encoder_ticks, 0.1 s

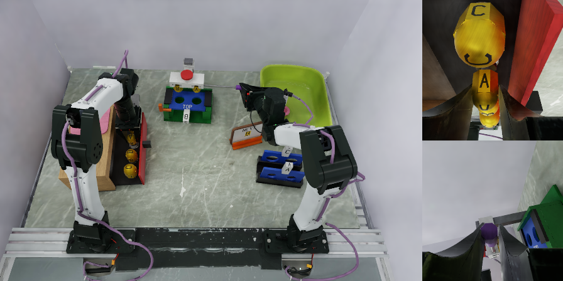R joints 15 105 52 40 3 93, 500 -149 180, 96 20 -21, -22 1 -98, 16. L joints -8 118 92 -66 0 -11, 346 250 69, -2 1 -100, 6 -100 -1, 30. Camera -178 0 946, 51 -3 -86, -1 -100 4
2215,3244,2643,2501,2077,3111,16,1953,3386,3099,1299,2047,1922,30

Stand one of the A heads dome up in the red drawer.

2215,3244,2643,2501,2077,3111,9,1953,3402,3098,1298,2046,1923,0
